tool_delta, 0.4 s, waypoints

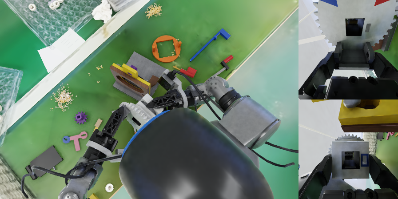R -4 601 91, -92 -28 -28, -25 96 -14, 60. L -77 580 74, 43 23 88, -25 96 -12, 65. Camera 765, 0 98 19, 100 0 0

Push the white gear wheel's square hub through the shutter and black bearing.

R499500500500499500512 L500500500500500500459
